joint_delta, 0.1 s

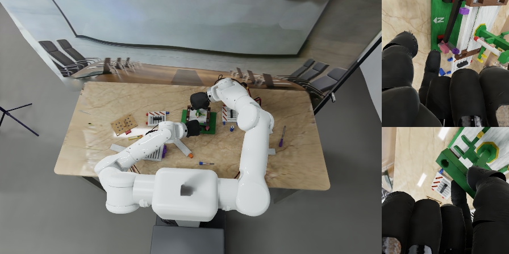R joints 11 -81 -58 -50 -48 -27 -56, 561 -30 194, -1 -2 -100, -7 -100 2, 13, tips 13 -133 184, 13 -157 184, -3 -130 114, 11 -124 105, 25 -126 96. L joints 59 -57 -38 -113 76 -30 -36, 405 0 155, 9 11 -99, 61 -79 -3, 24, tips -14 140 200, -13 162 187, -25 138 99, -4 131 97, 12 130 94. Camera -166 -34 1308, 47 3 -88, 5 -100 -1

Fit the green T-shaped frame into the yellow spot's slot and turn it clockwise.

R527526513420562524604487t500500500i500500500l500500500 L500500500500500500500502t500500500
